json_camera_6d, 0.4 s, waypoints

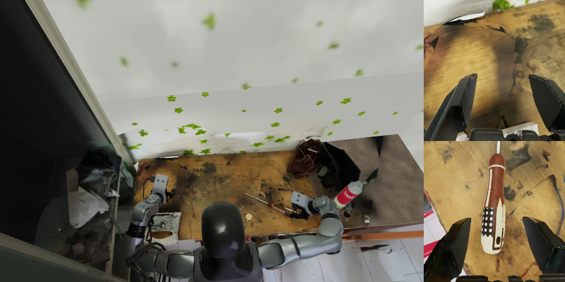R 349 294 1105, -47 31 83, 41 -75 52, 56. L -187 200 1087, 20 -21 96, 97 20 -15, 57. Camera 1145, -1 -56 -83
{"right": {"position": [0.349, 0.294, 1.105], "rotation": [-0.781, -0.582, -0.227, 0.410, -0.752, 0.516], "gripper": 0.056}, "left": {"position": [-0.187, 0.200, 1.087], "rotation": [0.163, -0.957, -0.241, 0.967, 0.203, -0.153], "gripper": 0.057}}

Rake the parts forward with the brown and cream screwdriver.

{"right": {"position": [0.345, 0.276, 1.087], "rotation": [-0.746, -0.601, -0.287, 0.411, -0.754, 0.513], "gripper": 0.057}, "left": {"position": [-0.187, 0.200, 1.087], "rotation": [0.162, -0.957, -0.242, 0.967, 0.203, -0.154], "gripper": 0.057}}
